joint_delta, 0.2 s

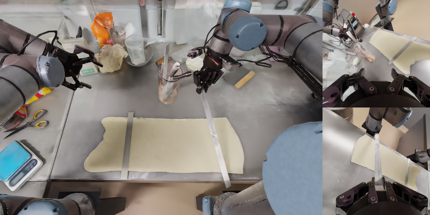R joints 88 -80 98 -87 -80 -28, 450 -166 178, -35 18 -92, -36 88 31, 28. L joints 85 -92 117 -121 -134 -48, 460 242 251, 5 -69 -72, -65 53 -55, 87. Camera 74 5 753, 46 -1 -89, 0 -100 1

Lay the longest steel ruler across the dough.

R503557473506478574472 L500500500500500500501
